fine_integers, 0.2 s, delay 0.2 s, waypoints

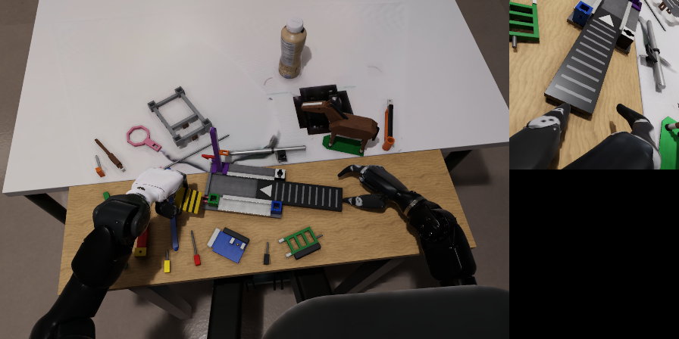R 473 -174 28, 15 76 -63, 93 11 35, 51, tips -1 82 174, -2 148 179, -14 100 120, -32 100 119, -50 102 118. L 453 201 70, -6 -25 -97, 98 -22 0, 51, tips -2 90 167, -6 154 175, 7 102 116, 26 106 115, 44 111 111. Camera 117 64 872, 44 -3 -90, -8 -100 0
47349,-17450,2770,-15342,-20269,-10822,5059,-63,8230,17359,-174,14837,17930,-1432,10005,11976,-3199,9993,11949,-5034,10237,11836,45289,20116,6998,23123,18500,-3043,5105,-154,9044,16726,-604,15366,17495,728,10207,11601,2624,10631,11482,4424,11089,11136

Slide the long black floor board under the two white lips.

47256,-16039,2570,-15242,-20297,-10727,5001,-62,8227,17359,-174,14837,17930,-1432,10005,11976,-3198,9995,11942,-5034,10237,11836,45343,20036,7045,23089,18419,-3021,328,-155,8989,16740,-592,15296,17495,728,10208,11600,2624,10631,11482,4424,11089,11136
